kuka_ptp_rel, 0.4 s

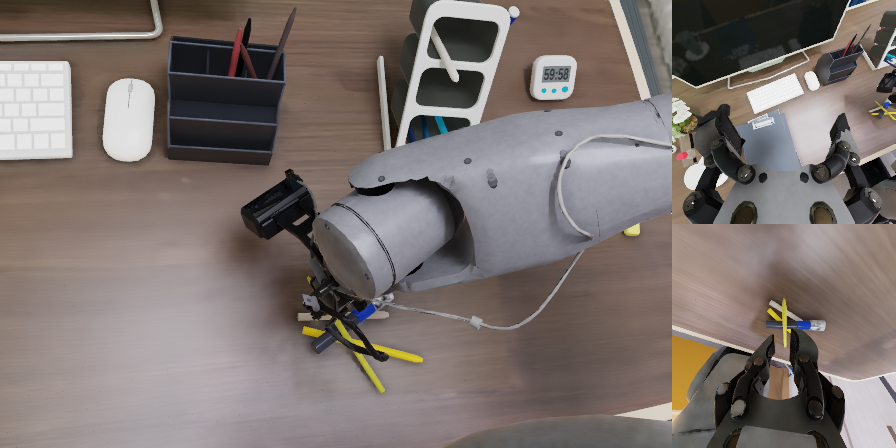R joints 9 -85 -32 -97 39 50 41, 275 12 93, -5 -3 -100, 54 -84 0, 20. L joints 101 -53 -145 -121 12 -32 -80, 357 450 368, 77 -29 -57, -37 -93 -3, 121. Camera 155 185 802, 27 -24 -93, -12 -97 22

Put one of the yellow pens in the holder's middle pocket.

R: PTP_REL {A1 -2.43, A2 -0.92, A3 -1.48, A4 2.31, A5 -0.61, A6 -1.08, A7 -1.57}
R: GRIP(20.8)
